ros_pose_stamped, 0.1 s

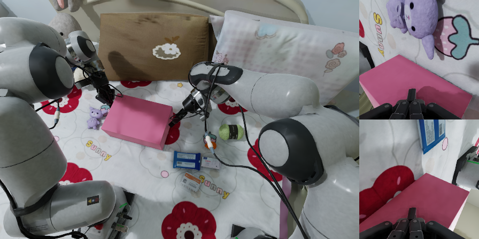R 403 145 72, -64 52 -56, -64 4 77, 0. L 410 457 81, -58 -47 -66, 76 -2 -65, 0. Camera 104 23 867, 39 10 -92, 26 -97 0
right_pose: {position: {x: 0.4028, y: 0.1446, z: 0.0723}, orientation: {x: 0.526, y: -0.710, z: -0.453, w: 0.118}}
right_gripper: {position: 0.0000}
left_pose: {position: {x: 0.4103, y: 0.4566, z: 0.0814}, orientation: {x: -0.591, y: -0.694, z: 0.404, w: 0.074}}
left_gripper: {position: 0.0000}

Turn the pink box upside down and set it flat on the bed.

right_pose: {position: {x: 0.3954, y: 0.1335, z: 0.0779}, orientation: {x: 0.524, y: -0.710, z: -0.457, w: 0.115}}
right_gripper: {position: 0.0150}
left_pose: {position: {x: 0.3918, y: 0.4806, z: 0.1031}, orientation: {x: -0.623, y: -0.672, z: 0.394, w: 0.073}}
left_gripper: {position: 0.0369}
